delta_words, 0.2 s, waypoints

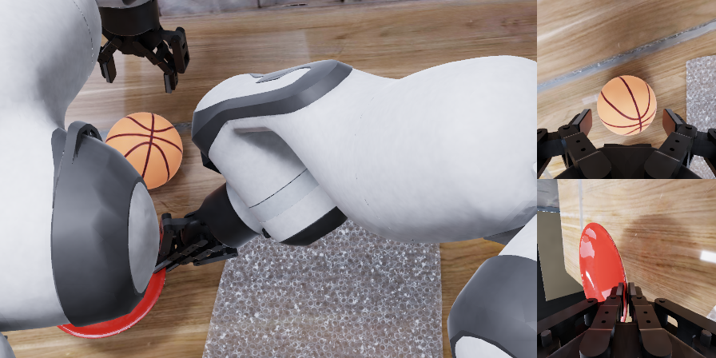R -135 792 412, -74 66 -16, 64 75 13, 5. L -180 717 658, -2 100 -7, 98 1 -22, 79. Camera 894, 0 83 56, 100 0 0

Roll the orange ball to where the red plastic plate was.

R right 20 down 2 away 4 tipaway 0 close 5 L right 3 down 20 away 14 tipnear 1 open 1
